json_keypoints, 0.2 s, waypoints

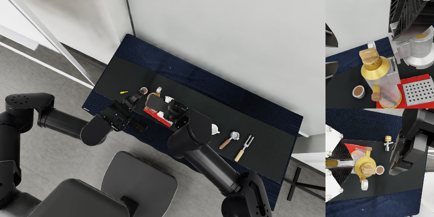R 485 38 277, 21 41 -89, 98 -2 22, 12. L 493 154 271, 73 -2 -68, -64 32 -70, 25. Camera 273 -83 1174, 22 12 -97, 45 -89 -1
{"right": {"points": [460.0, -11.7, 382.9, 469.1, 38.3, 273.0, 500.5, 37.8, 280.1]}, "left": {"points": [405.0, 156.5, 352.4, 478.6, 161.2, 255.1, 507.3, 146.9, 286.4]}}

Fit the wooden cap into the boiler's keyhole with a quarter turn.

{"right": {"points": [484.7, -7.7, 384.8, 491.6, 41.9, 275.3, 511.4, 40.6, 277.8]}, "left": {"points": [387.8, 170.6, 321.3, 466.1, 172.8, 227.5, 493.6, 157.5, 261.5]}}
